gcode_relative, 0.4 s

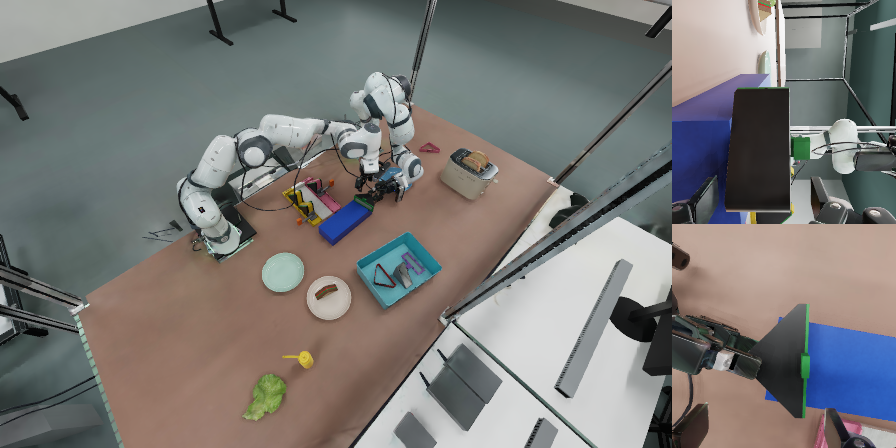R 307 159 179, 0 0 -100, 15 -99 0, 84. L 329 184 93, -20 -98 -5, -1 -5 100, 68. Camera 871 -572 1204, -40 38 -83, 68 73 0

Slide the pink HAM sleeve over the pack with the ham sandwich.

T1 G91 G1 X0.0 Y0.0 Z0.0 A0.0 B0.0 C0.0 S83.9
T2 G91 G1 X6.6 Y32.1 Z6.5
